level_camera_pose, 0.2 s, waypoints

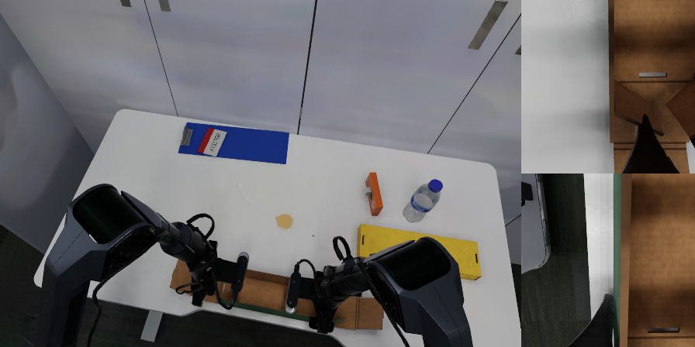R 139 943 201, -8 100 1, 17 0 98, 79. L -121 905 249, 1 100 1, -19 1 -98, 34. Camera 958, 0 85 52, 100 0 0
R535736300492600501517500598079 L470726312501600501481501402034

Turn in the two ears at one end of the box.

R535736300491600501518500598078 L471715312501600500499500400025
